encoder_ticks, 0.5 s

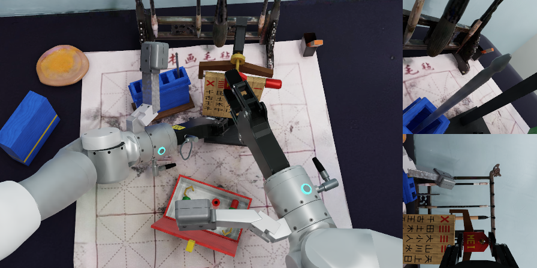R joints 61 39 -97 -121 -14 65 -22, 477 -11 261, 94 34 0, 0 0 100, 39. L joints -68 25 109 -61 -116 4 -22, 544 -26 26, 39 -82 -41, -51 -57 64, 0. Camera 164 52 808, 41 -3 -91, -6 -100 0
2742,2492,941,674,1886,2788,1794,39,1280,2330,3289,1358,726,2097,1797,0

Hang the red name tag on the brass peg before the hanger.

2738,2497,952,681,1879,2774,1807,0,1280,2331,3291,1357,727,2097,1801,0
